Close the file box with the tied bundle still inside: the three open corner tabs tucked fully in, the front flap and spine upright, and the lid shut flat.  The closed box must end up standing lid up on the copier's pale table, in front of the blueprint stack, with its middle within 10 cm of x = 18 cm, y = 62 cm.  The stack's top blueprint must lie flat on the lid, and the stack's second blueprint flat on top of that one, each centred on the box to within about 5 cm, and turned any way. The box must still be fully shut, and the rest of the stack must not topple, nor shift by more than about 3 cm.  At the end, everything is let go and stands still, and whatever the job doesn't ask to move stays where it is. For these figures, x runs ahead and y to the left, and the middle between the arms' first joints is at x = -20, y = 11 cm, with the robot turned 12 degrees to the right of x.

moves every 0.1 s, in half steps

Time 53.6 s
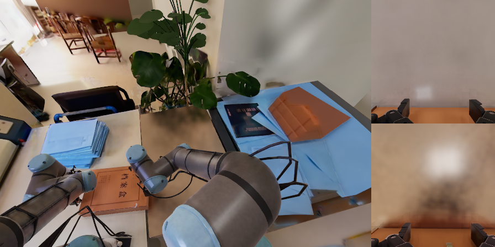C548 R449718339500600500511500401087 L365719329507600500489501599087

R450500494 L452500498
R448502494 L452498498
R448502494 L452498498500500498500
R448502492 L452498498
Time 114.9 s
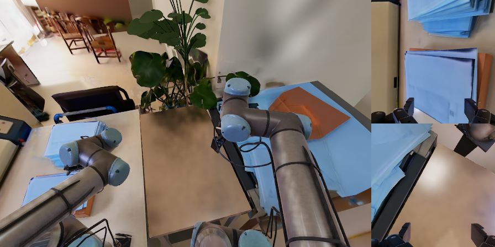C548 R538657357500600499426499433087 L372680335430570484568572517076

L498504498
hold
hold
hold
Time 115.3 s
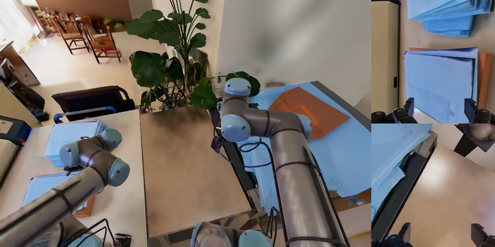C548 R538657357500600499426499433087 L372681335430569484567572517076

hold
hold
hold
hold
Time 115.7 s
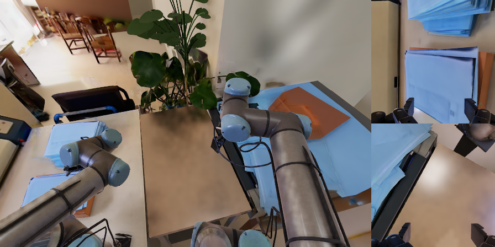C548 R538657357500600499426499433087 L372681334430569484567572517076

hold
hold
hold
hold
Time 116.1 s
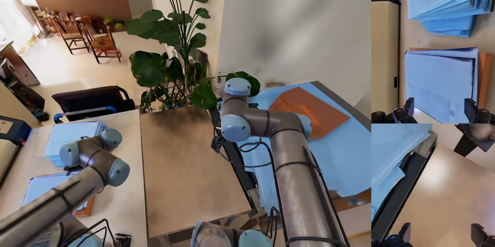C548 R538657357500600499426499433087 L372680335430569484567572517076

hold
hold
hold
hold
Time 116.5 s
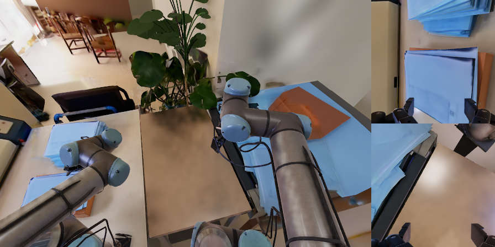C548 R538657357500600499426499433087 L372680335430569484567572517076

done
